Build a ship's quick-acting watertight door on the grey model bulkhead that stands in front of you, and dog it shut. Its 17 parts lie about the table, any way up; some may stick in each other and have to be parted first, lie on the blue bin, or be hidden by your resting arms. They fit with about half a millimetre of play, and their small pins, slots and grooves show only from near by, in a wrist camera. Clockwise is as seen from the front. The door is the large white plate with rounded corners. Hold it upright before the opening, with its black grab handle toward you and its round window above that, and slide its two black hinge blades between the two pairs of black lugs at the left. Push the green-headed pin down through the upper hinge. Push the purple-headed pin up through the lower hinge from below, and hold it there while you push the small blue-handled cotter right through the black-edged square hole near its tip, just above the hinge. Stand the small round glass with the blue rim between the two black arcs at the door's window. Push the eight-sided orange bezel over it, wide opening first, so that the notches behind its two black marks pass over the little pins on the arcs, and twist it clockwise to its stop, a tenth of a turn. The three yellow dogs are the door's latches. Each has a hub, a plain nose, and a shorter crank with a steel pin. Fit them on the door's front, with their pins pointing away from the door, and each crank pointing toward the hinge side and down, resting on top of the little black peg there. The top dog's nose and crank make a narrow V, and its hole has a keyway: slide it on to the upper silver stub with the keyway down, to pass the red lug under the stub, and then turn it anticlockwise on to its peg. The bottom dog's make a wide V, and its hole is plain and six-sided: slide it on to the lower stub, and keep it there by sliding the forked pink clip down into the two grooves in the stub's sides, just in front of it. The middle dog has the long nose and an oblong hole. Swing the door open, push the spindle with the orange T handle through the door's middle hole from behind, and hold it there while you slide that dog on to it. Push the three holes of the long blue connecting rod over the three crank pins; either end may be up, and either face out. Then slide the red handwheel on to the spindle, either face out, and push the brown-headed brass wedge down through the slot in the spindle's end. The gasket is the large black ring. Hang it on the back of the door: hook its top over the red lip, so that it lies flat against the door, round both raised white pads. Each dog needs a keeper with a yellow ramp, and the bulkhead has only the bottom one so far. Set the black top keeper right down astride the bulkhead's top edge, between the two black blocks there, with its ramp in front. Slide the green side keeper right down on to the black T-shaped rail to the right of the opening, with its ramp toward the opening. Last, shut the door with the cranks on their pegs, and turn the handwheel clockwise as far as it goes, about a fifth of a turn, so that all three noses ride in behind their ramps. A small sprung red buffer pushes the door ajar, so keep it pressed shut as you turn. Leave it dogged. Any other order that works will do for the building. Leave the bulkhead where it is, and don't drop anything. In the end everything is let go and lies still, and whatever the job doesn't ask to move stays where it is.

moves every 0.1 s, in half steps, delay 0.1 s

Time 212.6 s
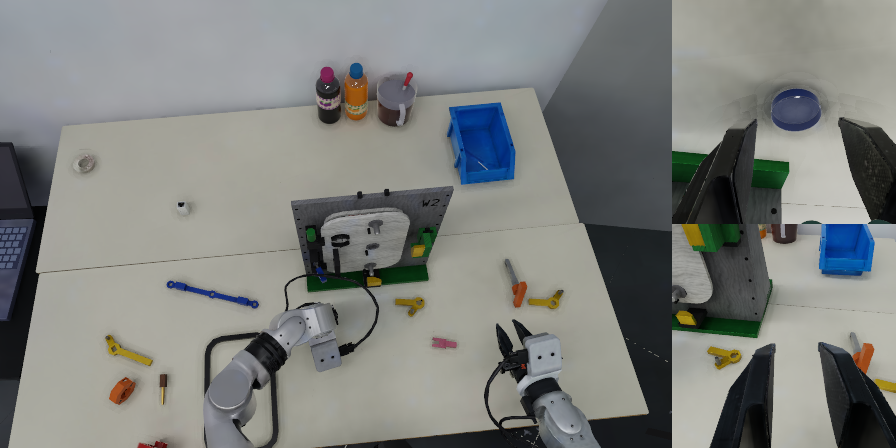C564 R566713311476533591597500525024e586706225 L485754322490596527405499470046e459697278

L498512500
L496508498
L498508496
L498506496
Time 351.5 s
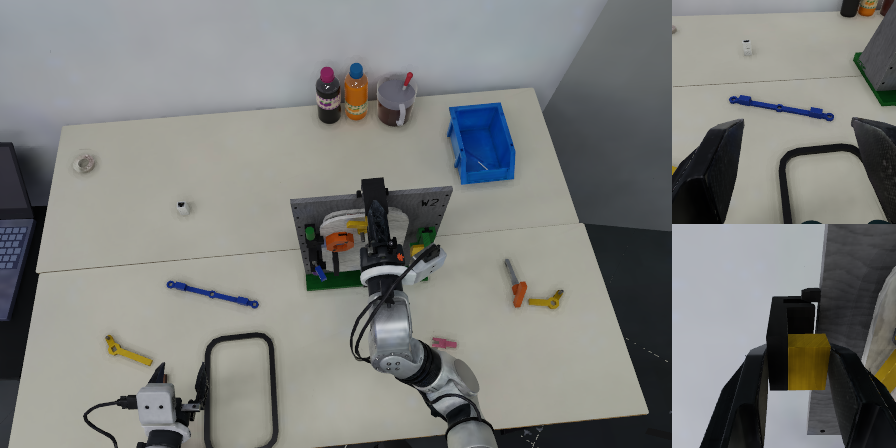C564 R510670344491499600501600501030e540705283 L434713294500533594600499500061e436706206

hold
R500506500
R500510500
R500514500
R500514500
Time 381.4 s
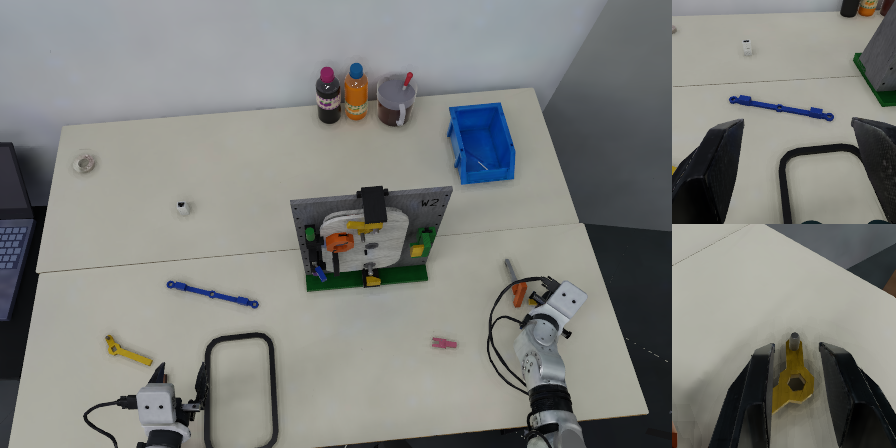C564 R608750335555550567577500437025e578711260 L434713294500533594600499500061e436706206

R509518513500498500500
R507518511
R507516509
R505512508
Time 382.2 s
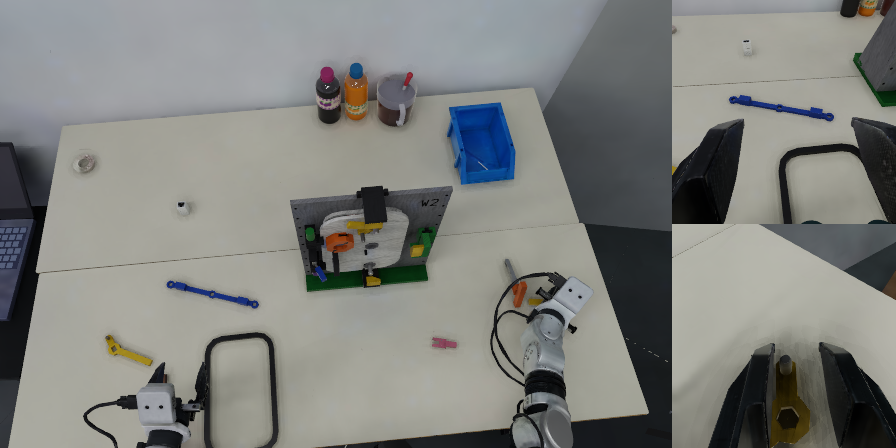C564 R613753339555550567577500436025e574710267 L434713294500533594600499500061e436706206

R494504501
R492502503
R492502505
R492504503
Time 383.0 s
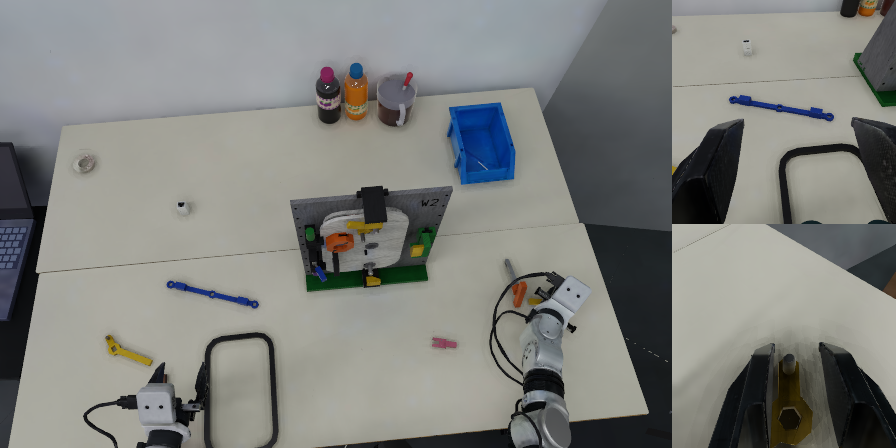C564 R612753339555550567578499437025e573710267 L434713294500533594600499500061e436706206

R500502500500500500476
R500500500500500500476
R502500500500502500490
R500502500500500500495
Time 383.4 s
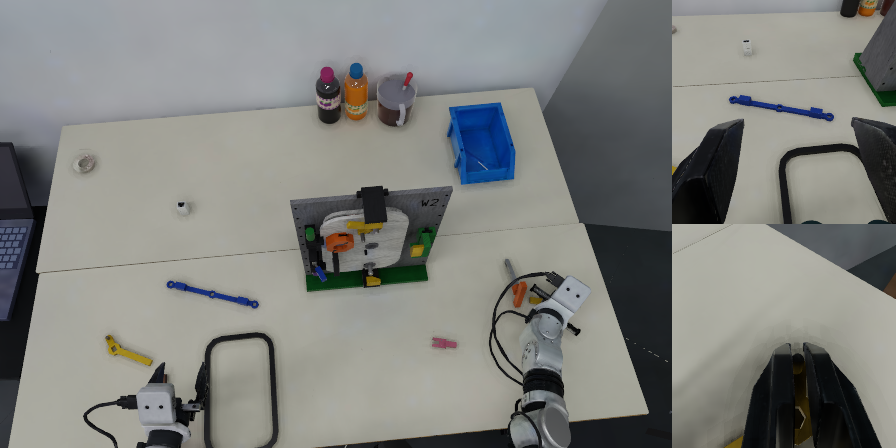C564 R612753339555550567578499437006e573710268 L434713294500533594600499500061e436706206

R500502498500500500495
R500500500500500500495
hold
hold
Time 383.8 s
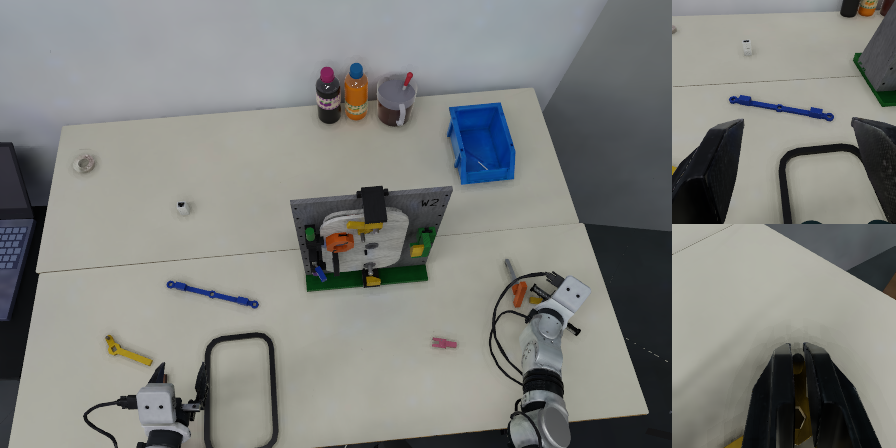C564 R612753339555549567578499437006e573710267 L434713294500533594600499500061e436706206

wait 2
R500482498
R500462498
R488450499504492502495
R476456496504484502495
R463468489506470503495
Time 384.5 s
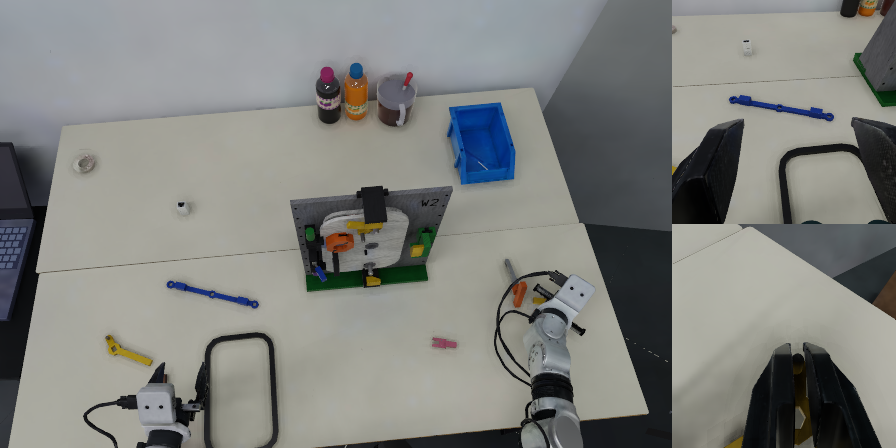C564 R612749337553550568580497440006e578709262 L434713294500533594600499500061e436706206

R449480485506460503495
R441484483508454505495
R441480485510454505495
R441480485510454505495
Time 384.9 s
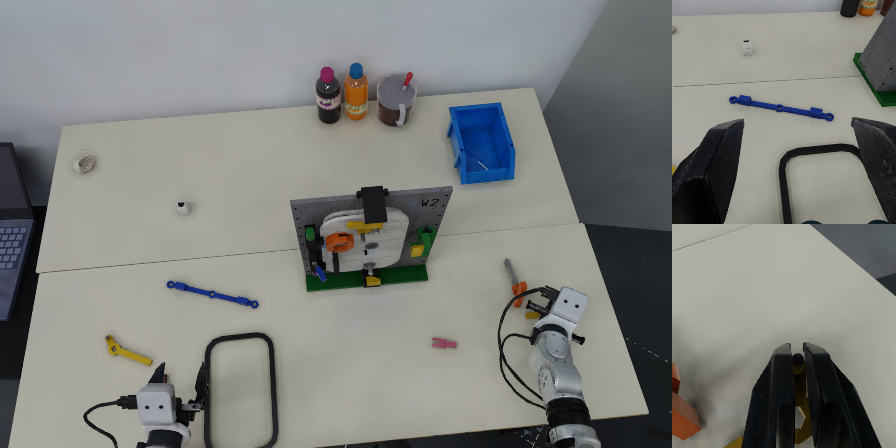C564 R605749332537552577591497459006e583707254 L434713294500533594600499500061e436706206

R445478485510454503495
R445478483510454503495
R447480481510454503495
R447478481510454503495
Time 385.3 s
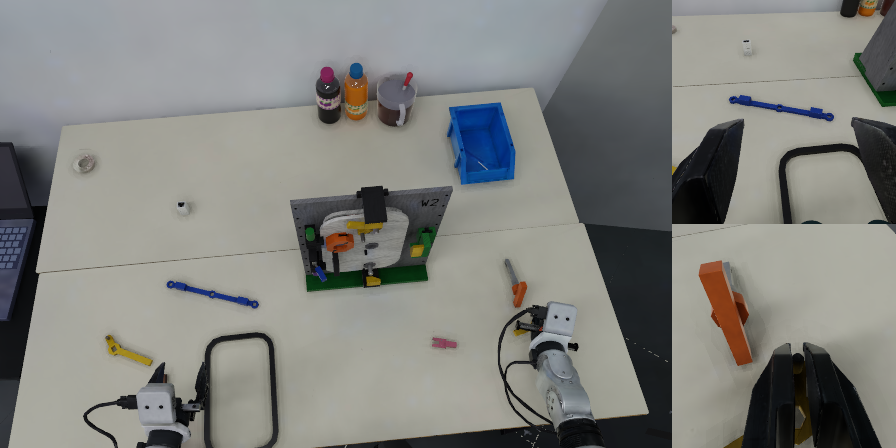C564 R595749328512552585599501486006e587705246 L434713294500533594600499500061e436706206

R450480479508454501495
R452480478508456501495
R452482478508456501495
R452484476508454501495
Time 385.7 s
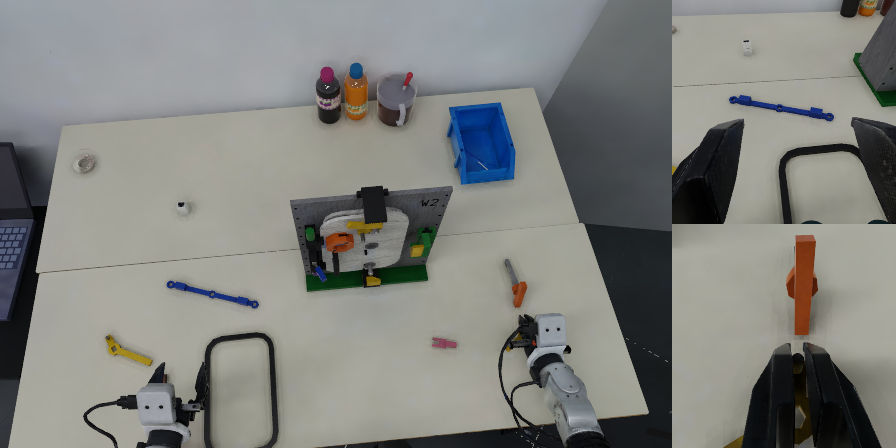C564 R585748323487550585599502514006e589702242 L434713294500533594600499500061e436706206

R452484476508454501495
R454488474508456501495
R458492470506456499495
R460492470506456499495
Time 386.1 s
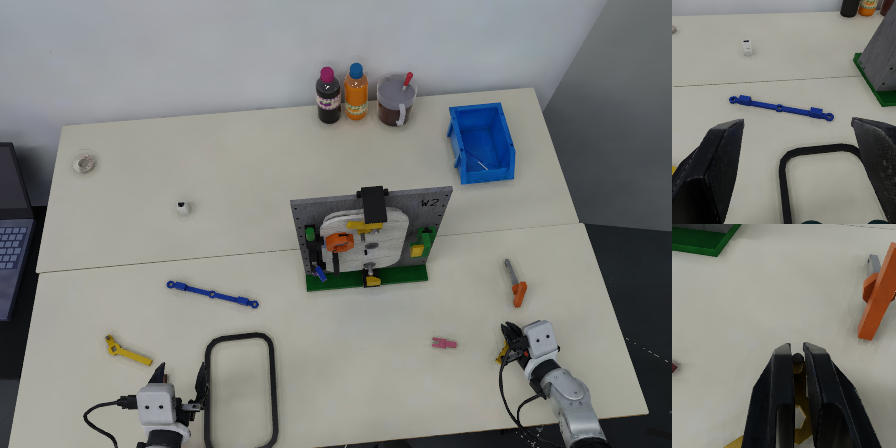C564 R575747318462547580591503541006e589701241 L434713294500533594600499500061e436706206

R459496468504456498495
R458494470504456498495
R456494470504456500495
R457496468504456500495
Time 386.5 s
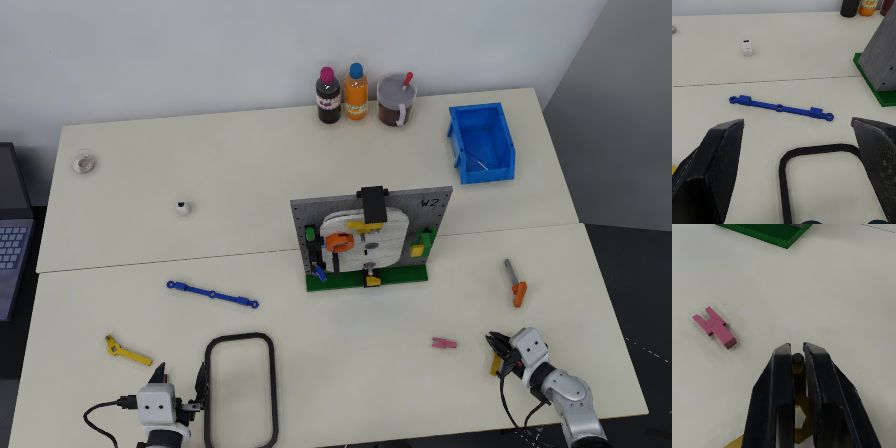C564 R566747312439546564573502568007e589702242 L434713294500533594600499500061e436706206

R457498468504456500495
R457496468504456500495
R457496466504456502495
R457498466504456502495
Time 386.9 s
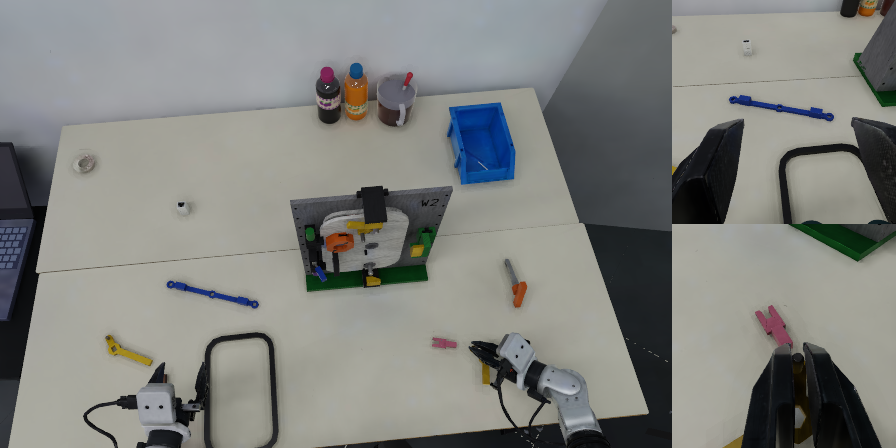C564 R557746307423545545551501586007e588704245 L434713294500533594600499500061e436706206

R455498466504456502495
R457498466502456500495
R455498464502456500495
R455500464502456500495
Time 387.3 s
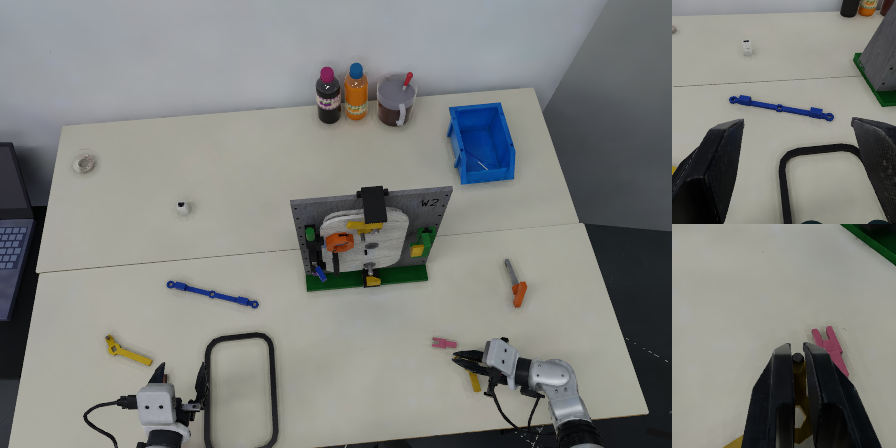C564 R549746302414544525528501596007e586706248 L434713294500533594600499500061e436706206

R455500466504456502495
R455500466502456502495
R455500464502456502495
R457500464502456502495
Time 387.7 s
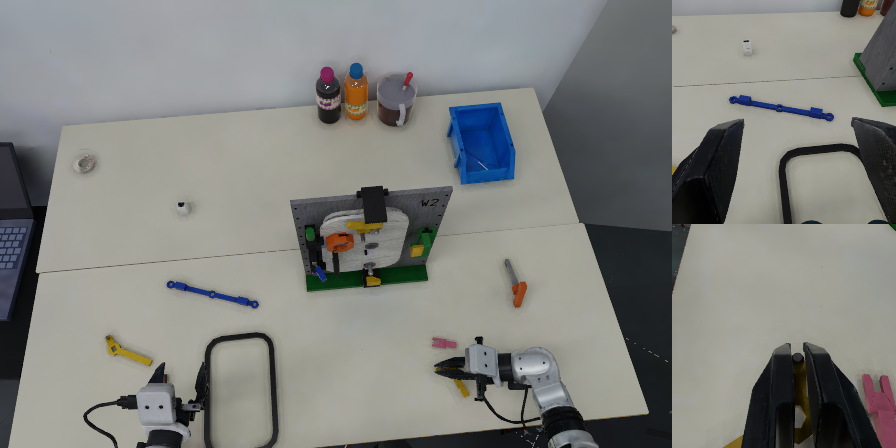C564 R539746295410543497497500600007e583708254 L434713294500533594600499500061e436706206

R457498464502456502495
R457498466502456502495e483500535
R457500464502456502495e481498536
R470498475502472502495
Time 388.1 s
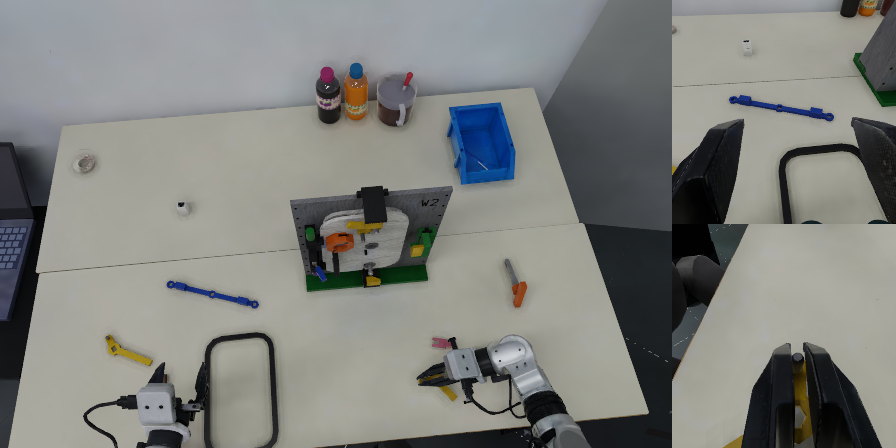C564 R531746290414544473469498595007e580710259 L434713294500533594600499500061e436706206

R474500476500476504495
R474496480500476504495
R472494481502472504495
R483498488500482502495
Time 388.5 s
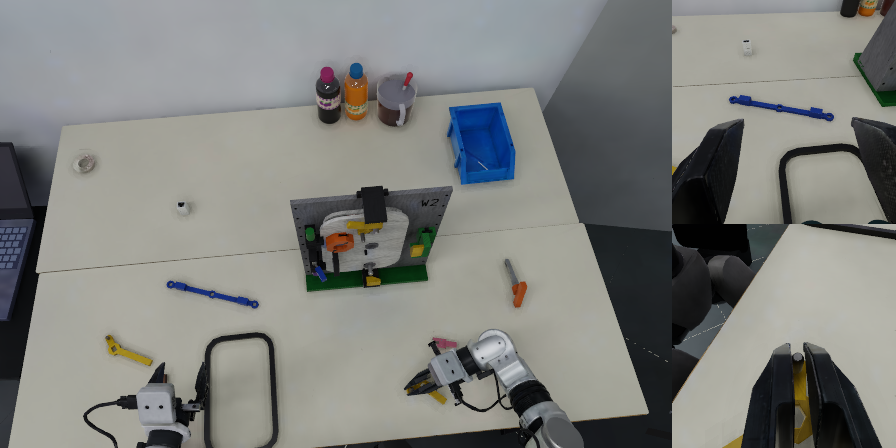C564 R527746286418543461456498590007e577710263 L434713294500533594600499500061e436706206

R491506493502490502495e492492517
R494510497e495490516
R492512497500498504495
R494512499
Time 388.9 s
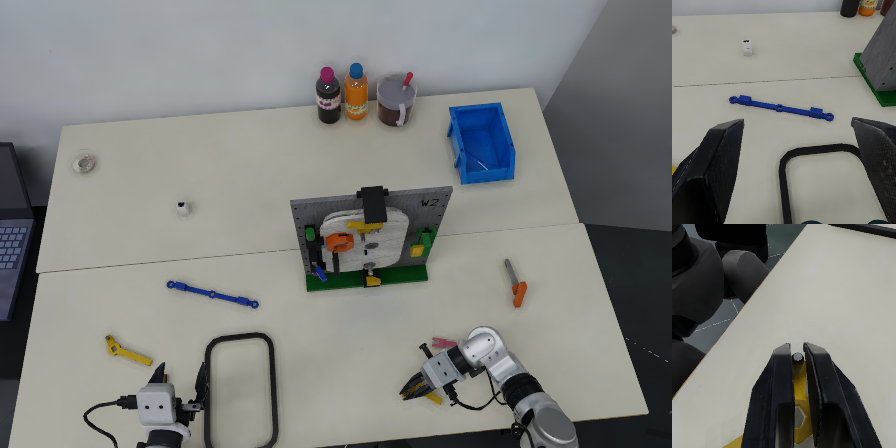C564 R525749284423544455449499586007e575710266 L434713294500533594600499500061e436706206

R492510501499498506495
R494510501
R496504502
Re499490510
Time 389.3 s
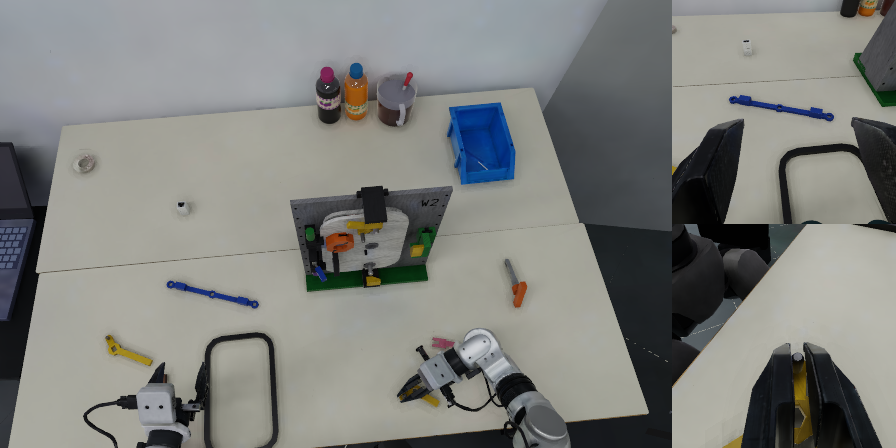C564 R525751284422543454448499585007e573711267 L434713294500533594600499500061e436706206

R498496502e499490510
R498496504
R496496504
R495494506
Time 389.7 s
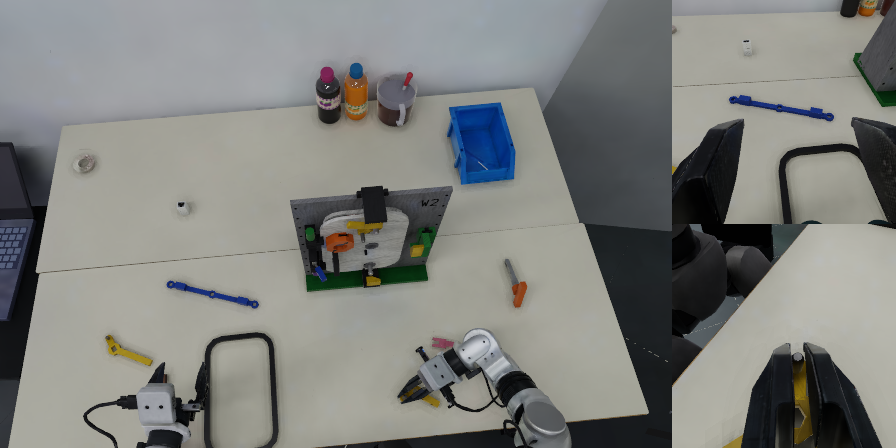C564 R525751283423543453447499585007e573710268 L434713294500533594600499500061e436706206

R496494504
R498496502
hold
hold
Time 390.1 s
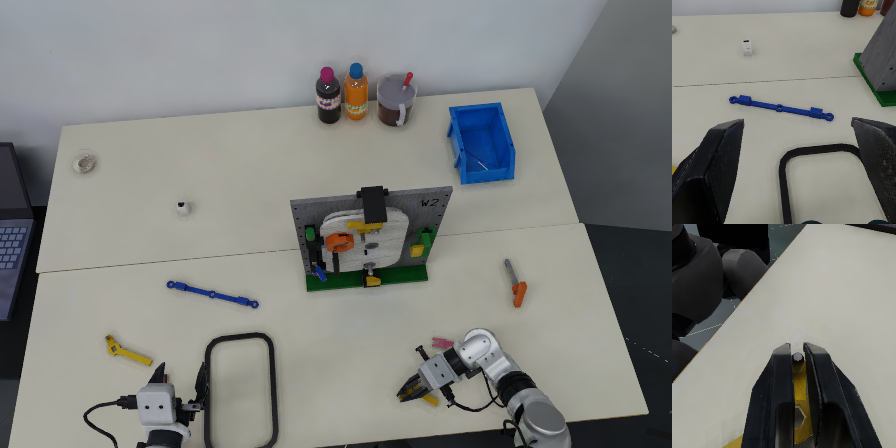C564 R524751284422542454448498585007e573710268 L434713294500533594600499500061e436706206

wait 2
R500506500500498498495
R500512500
R502512500
R504516500502498496495
R502518500
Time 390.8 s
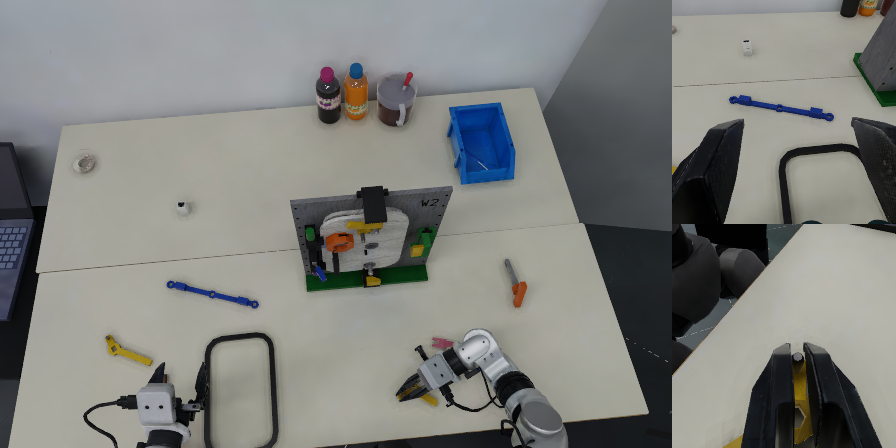C564 R524752284422542454448497586007e572711268 L434713294500533594600499500061e436706206

R500514498e493496511
R502510498e497492510
R503508494
R502506498
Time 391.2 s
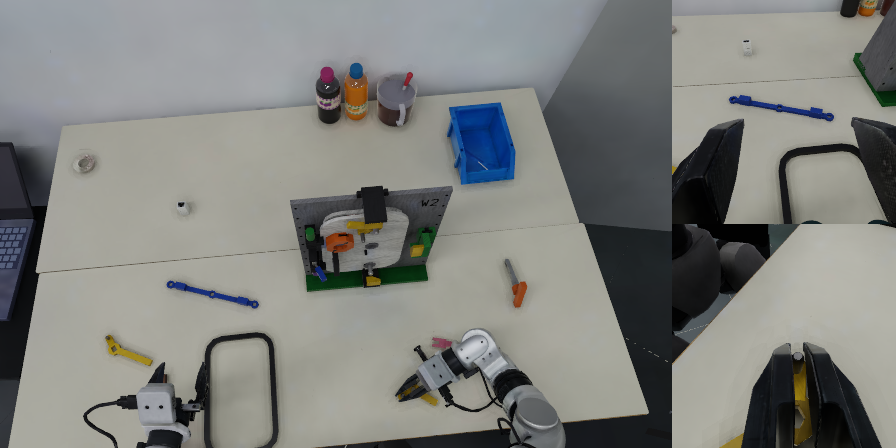C564 R524753284422543454447496585007e571710269 L434713294500533594600499500061e436706206

R504506498
R504506496
R502506496
R502504496
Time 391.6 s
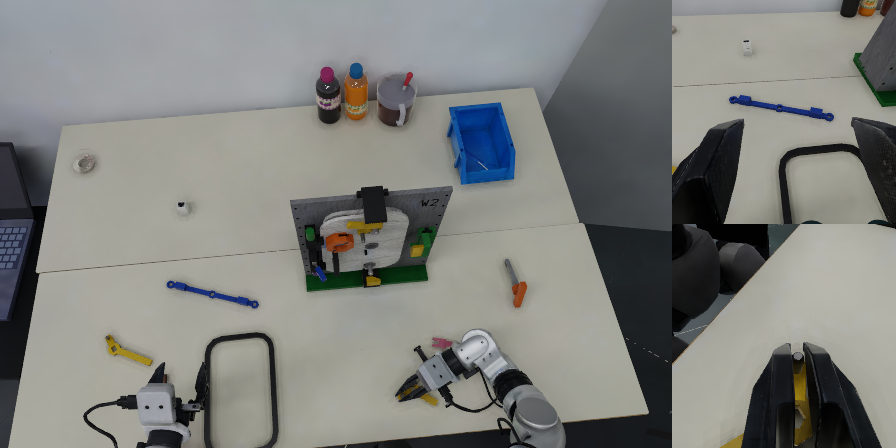C564 R524753284422543454448496585007e571710269 L434713294500533594600499500061e436706206

R502504498
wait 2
R500500500500500500520
R500500500500500500520
R498496502500502502514
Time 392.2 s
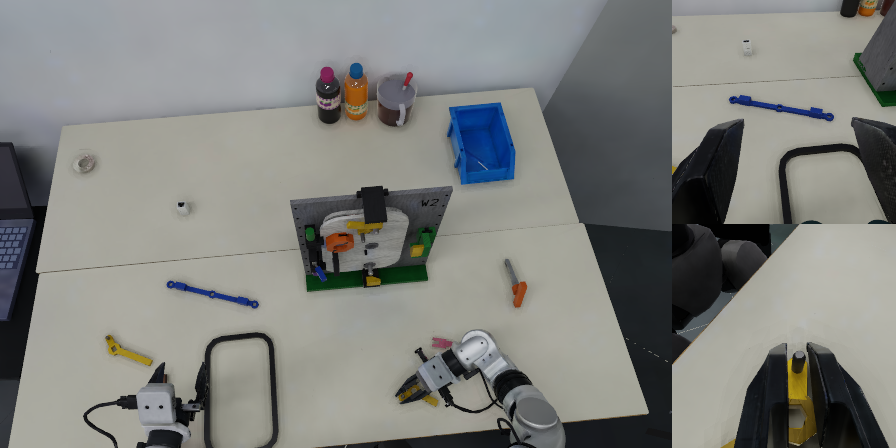C564 R525754284423544454447498585023e571710269 L434713294500533594600499500061e436706206

R498496504
R507482509
R517468514
R523458516
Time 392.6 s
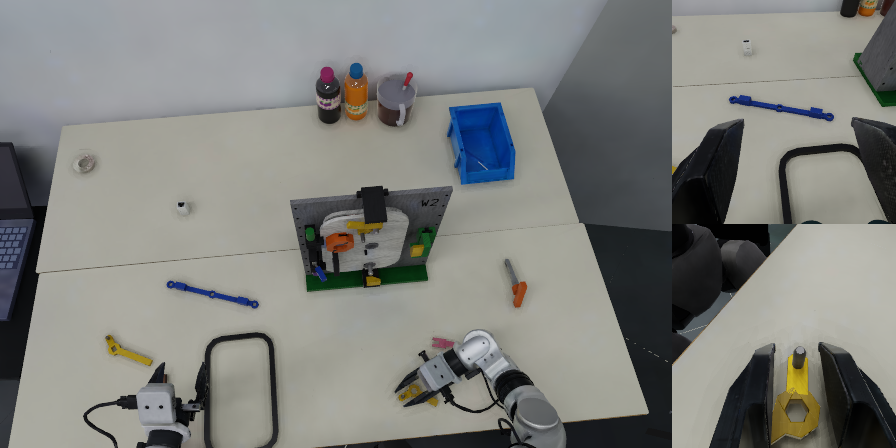C564 R526752285423544454448498585024e572709269 L434713294500533594600499500061e436706206

R524454520
R515468515e509474509
R505484508e505482508
R502496502
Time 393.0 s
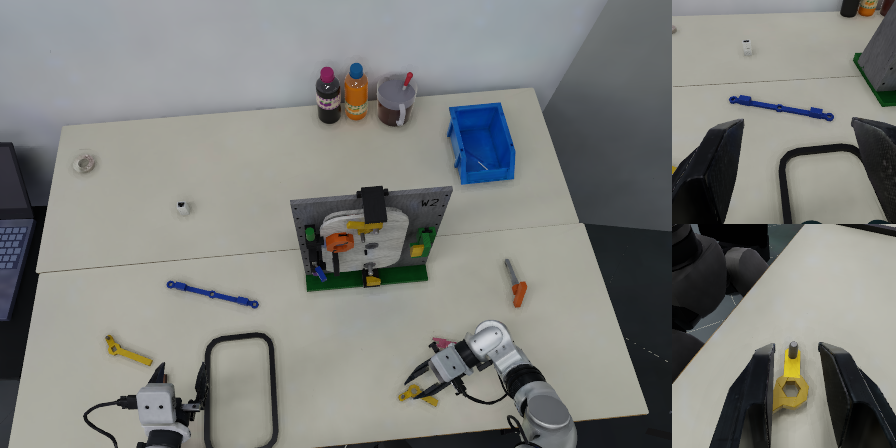C564 R529747287423543454448498585024e574706270 L434713294500533594600499500061e436706206

hold
R501498506
R501496506
R502498504
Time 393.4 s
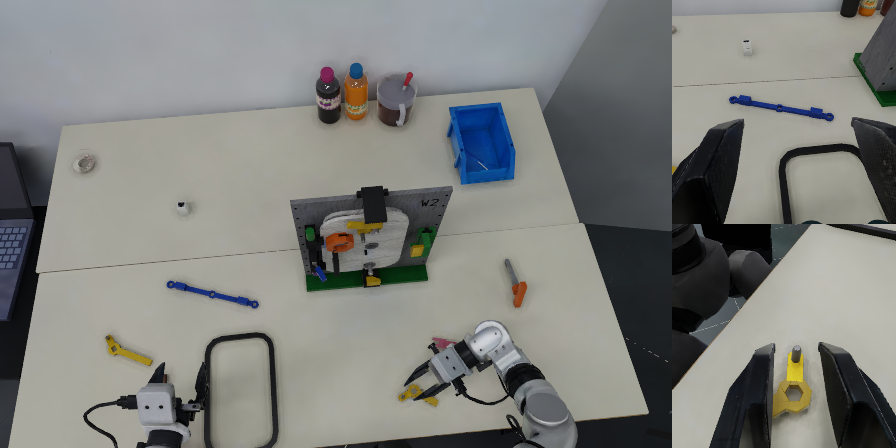C564 R529747286423542453447498585024e574705270 L434713294500533594600499500061e436706206

hold
hold
hold
R508500501499510488505
R516502501500518480505
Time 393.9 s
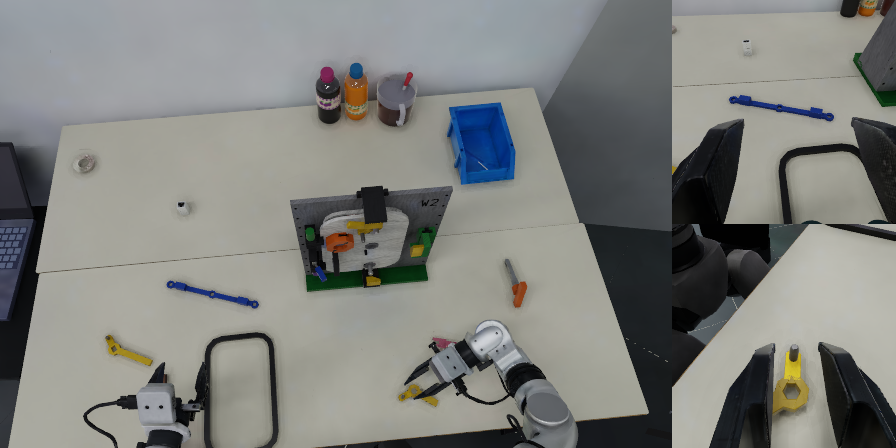C564 R529747287422543455449497586025e575704270 L434713294500533594600499500061e436706206

R515504493498524472500
R505504488496526472500
R501504486496528472500
R499504486496528472500
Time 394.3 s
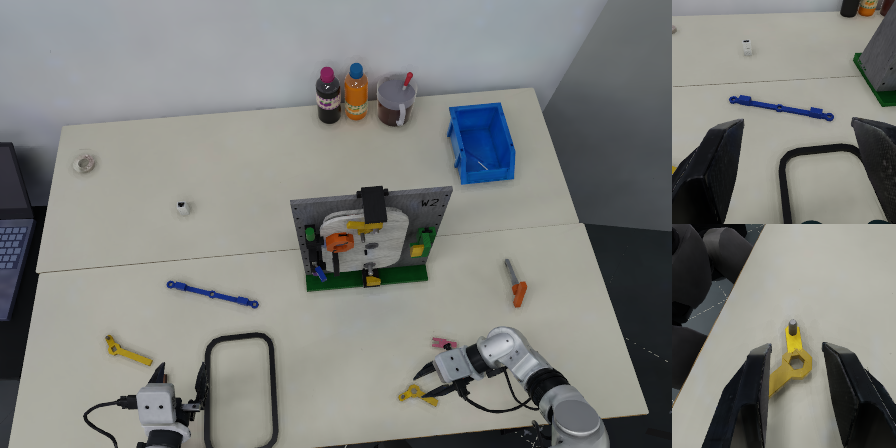C564 R533746288424557469465504593029e582696266 L434713294500533594600499500061e436706206

R501506486497530470500
R503506486497530470500
R503506486499530470500
R505506486499530470500
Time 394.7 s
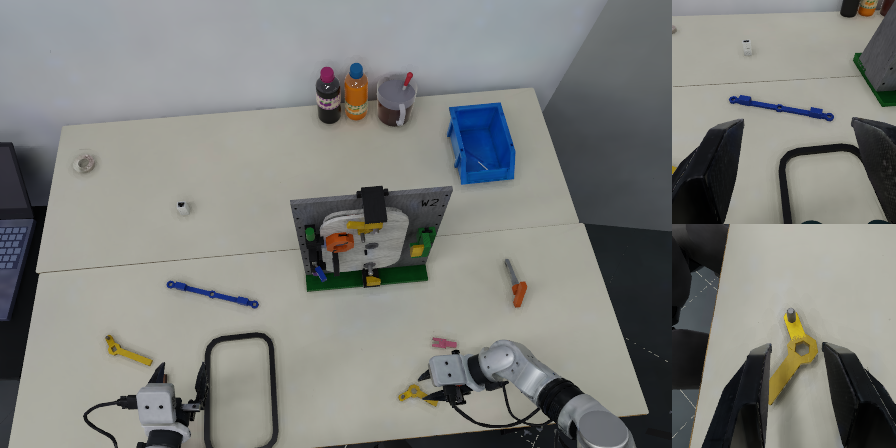C564 R535746287430570484485508599029e586687262 L434713294500533594600499500061e436706206

R503506486497530470500
R505506486497532470500
R509506487497532470500
R511506485497532470500
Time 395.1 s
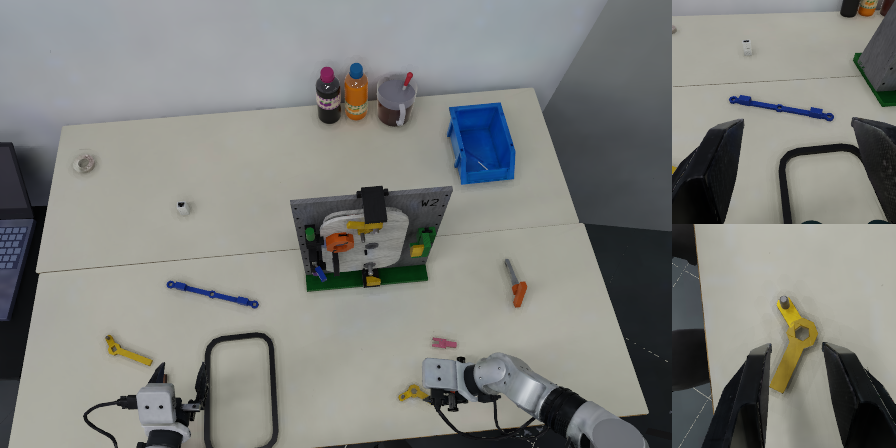C564 R536747287444583498510509599029e587681259 L434713294500533594600499500061e436706206

R509504487499532470500
R511504487499532468500
R513504487497532468500
R511504487497530470500
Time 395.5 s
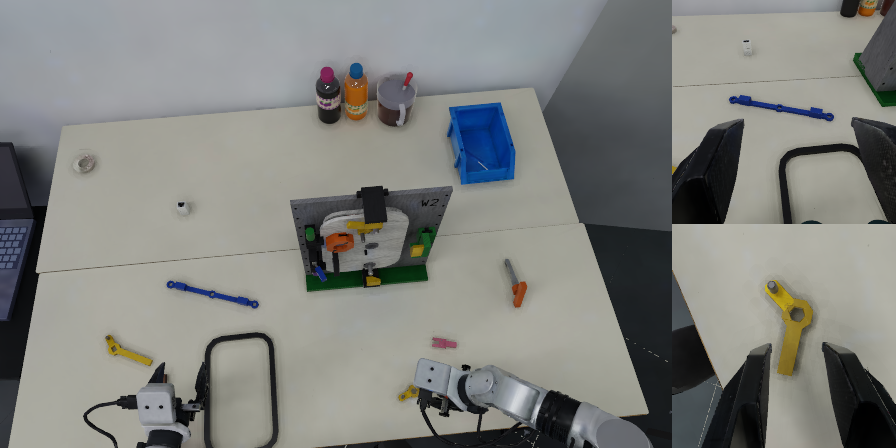C564 R538746286458590508529505596029e586679260 L434713294500533594600499500061e436706206

R511504485496528472500
R511504485496526472500
R507502487496516482500
R503502490497506492500
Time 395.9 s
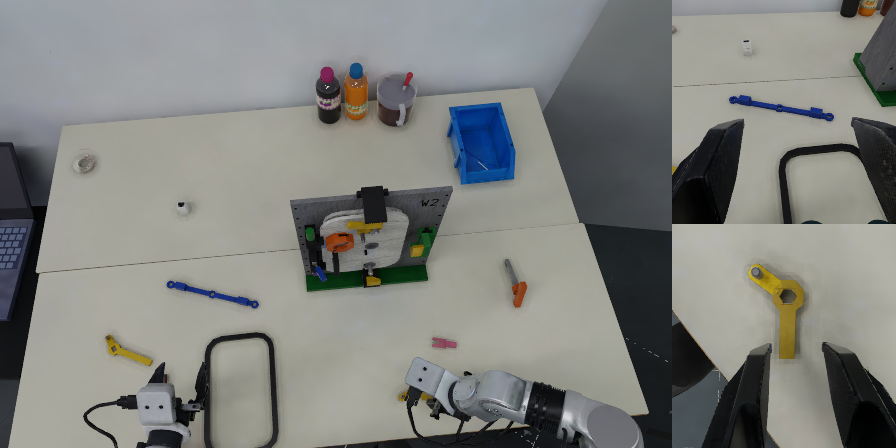C564 R539747285475596513545499589029e584680265 L434713294500533594600499500061e436706206

R504502496
hold
hold
hold
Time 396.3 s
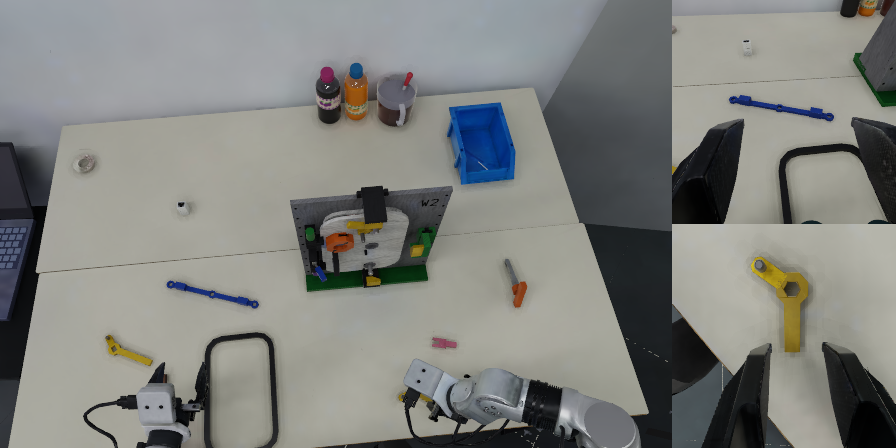C564 R540747284478597513547499588029e583680266 L434713294500533594600499500061e436706206

R496516504498500502500
R492528505
R490528505
R493524505500500502500
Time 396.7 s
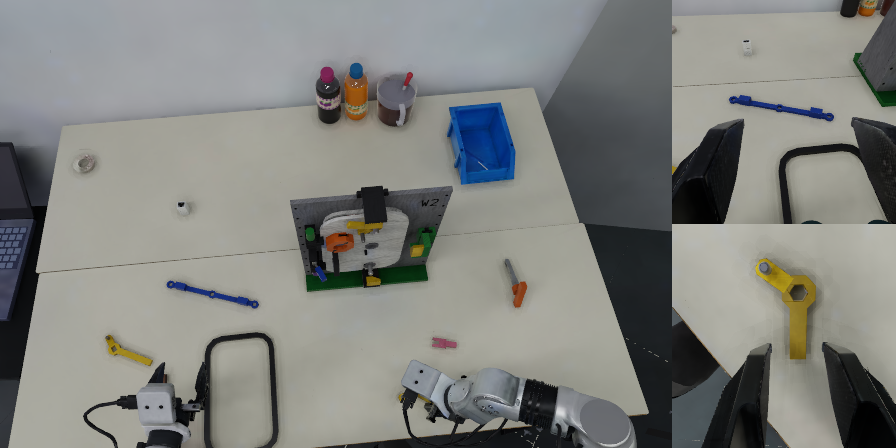C564 R538749284477597511547501589029e583682266 L434713294500533594600499500061e436706206

R495522506
R495522506500500504500
R494518503
R494516503
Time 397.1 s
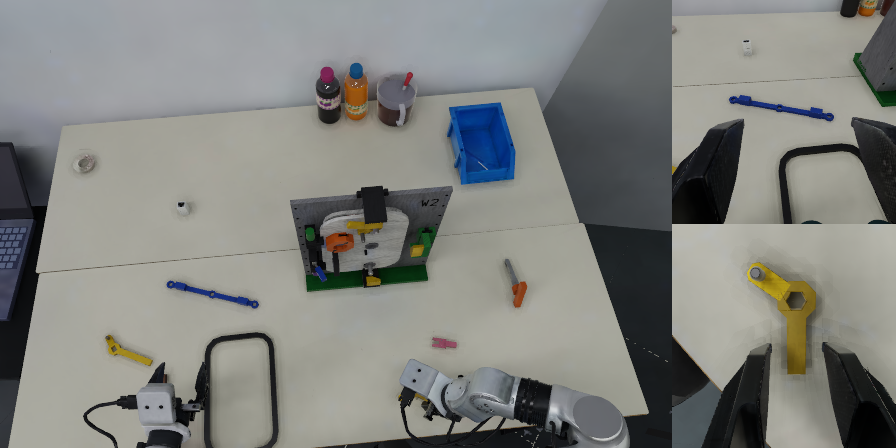C564 R538753285476596512548501588029e582685268 L434713294500533594600499500061e436706206

R494516503
R496518502
R496514502
R498508502
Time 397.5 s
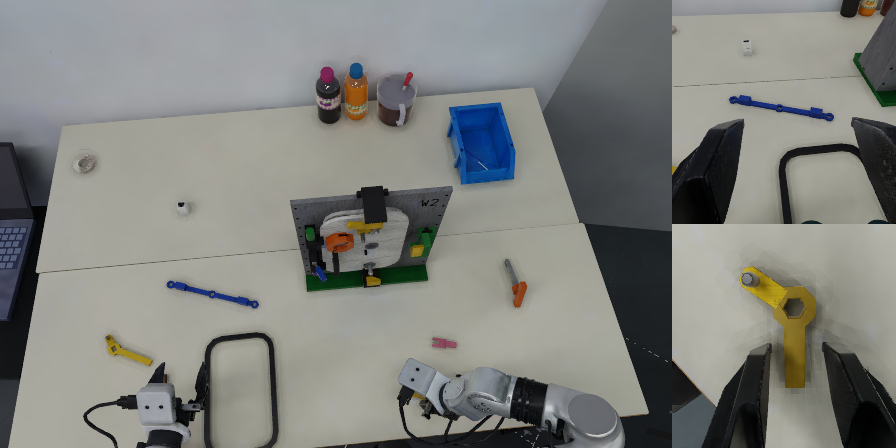C564 R537756286476596511548502588029e582686268 L434713294500533594600499500061e436706206

R498502500
hold
hold
hold
R498500498498498500472
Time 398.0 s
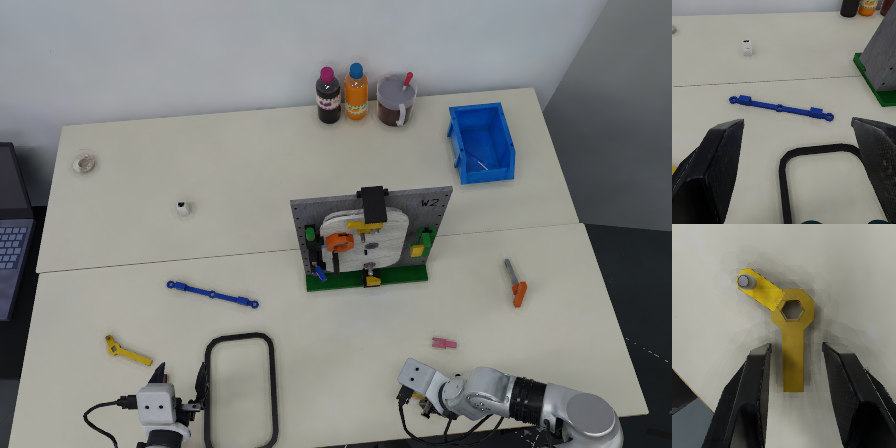C564 R537756286476596512548501588029e582687268 L434713294500533594600499500061e436706206

R498500500498498500472
R498500500498498500485
R500500502500500500490
R500500500500500500490
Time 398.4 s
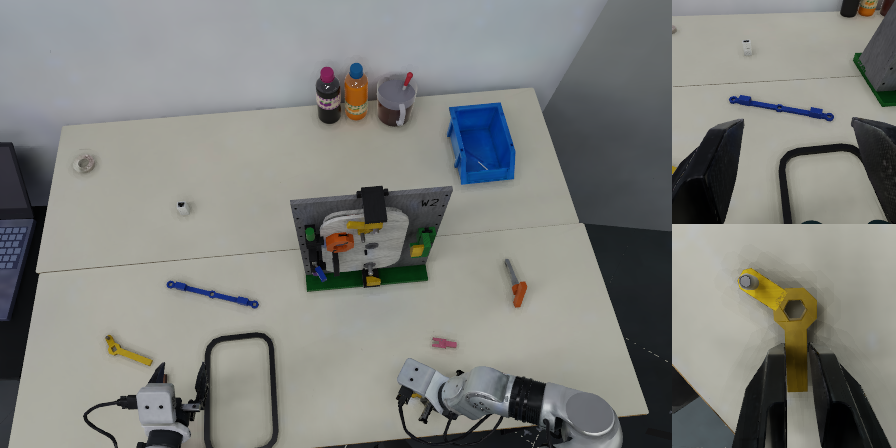C564 R537756286476596511547502588012e581687269 L434713294500533594600499500061e436706206

R500500500500500500490
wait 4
R500482500
R500462500
R497454506508500501490
R491458511514498501490
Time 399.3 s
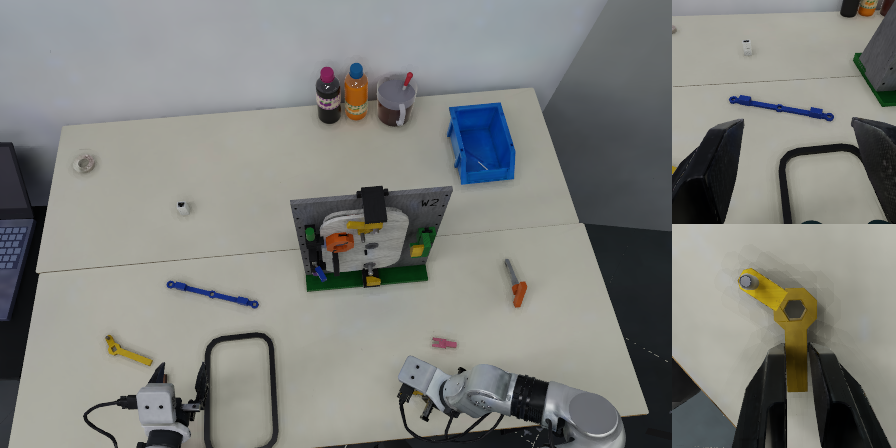C564 R537752287476596513547500588012e582685268 L434713294500533594600499500061e436706206

R485472529528498502490
R482480543538498501490
R479484552546498502490
R477484556548496502490
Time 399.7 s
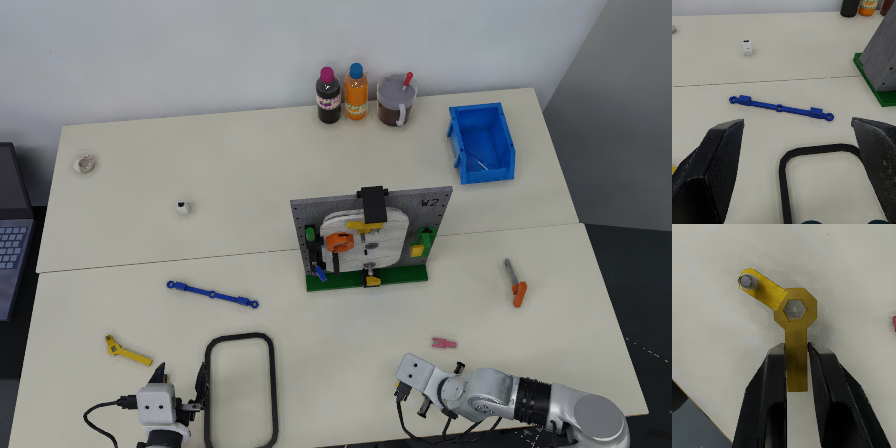C564 R536749291476593527546486588012e582684268 L434713294500533594600499500061e436706206

R475484556548496502490
R477484556548496502490
R477484554548496502490
R479484554550496502490
